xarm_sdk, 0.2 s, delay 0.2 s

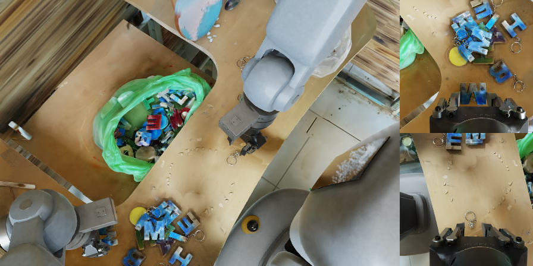R 281 -35 73, 3 14 -99, 99 -13 1, 31. L 379 305 53, -6 -7 -100, -84 54 2, 47. Camera 173 226 949, 21 -25 -94, -76 -65 0
right.set_servo_cartesian([281.3, -34.8, 73.2, 179.3, -8.2, 82.7])
right.set_gripper_position(252)
left.set_servo_cartesian([378.6, 305.5, 53.4, 179.0, -5.1, -122.7])
left.set_gripper_position(387)

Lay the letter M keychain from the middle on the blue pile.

right.set_servo_cartesian([279.2, -34.4, 72.2, 179.6, -8.1, 82.7])
right.set_gripper_position(250)
left.set_servo_cartesian([358.4, 285.8, 21.3, 178.7, -5.4, -122.9])
left.set_gripper_position(11)
